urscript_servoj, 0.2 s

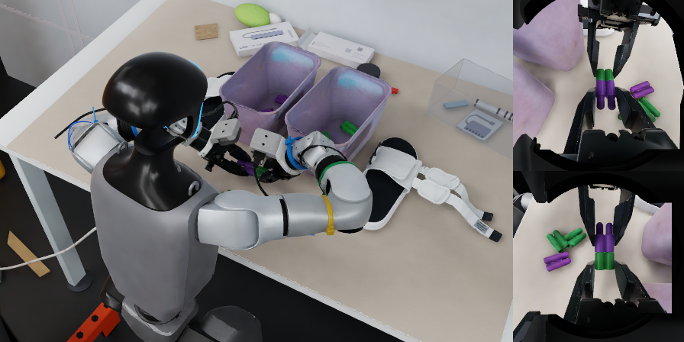R joints -79 -59 78 -5 39 11 49, 268 -25 61, -4 65 -76, 94 27 19, 29. L joints -33 52 -32 -31 -43 46 -22, 256 14 67, 31 -77 -56, -94 -34 -6, 29. Camera -405 -450 929, 57 37 -74, 55 -83 0
servoj([-1.3745, -1.0249, 1.3666, -0.0860, 0.6726, 0.1931, 0.8472]) # right
rq_move(166) # right
servoj([-0.5749, 0.9111, -0.5508, -0.5422, -0.7447, 0.7946, -0.3855]) # left
rq_move(164) # left

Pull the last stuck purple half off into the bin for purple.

servoj([-1.3644, -1.0376, 1.3728, -0.0501, 0.6625, 0.1447, 0.8703]) # right
rq_move(255) # right
servoj([-0.5484, 0.9515, -0.5280, -0.5532, -0.7578, 0.7694, -0.4069]) # left
rq_move(255) # left
